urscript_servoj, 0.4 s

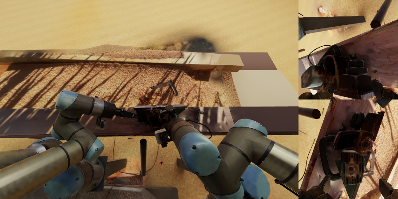R joints 133 -116 140 -138 -109 110, 238 -70 292, 51 2 -86, 81 33 49, 87. L joints 53 -101 155 -176 -122 -27, 279 128 225, 5 -69 -72, 35 69 -63, 72. Camera 87 37 834, 42 -1 -91, -1 -100 1
servoj([2.3128, -2.0221, 2.4416, -2.4120, -1.9095, 1.9170]) # right
rq_move(2) # right
servoj([0.9195, -1.7626, 2.6972, -3.0787, -2.1257, -0.4645]) # left
rq_move(45) # left

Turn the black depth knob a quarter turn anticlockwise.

servoj([2.3311, -2.0488, 2.4202, -2.3594, -1.9168, 1.9350]) # right
rq_move(1) # right
servoj([0.8893, -1.8676, 2.6756, -2.9420, -2.0670, -0.4983]) # left
rq_move(46) # left
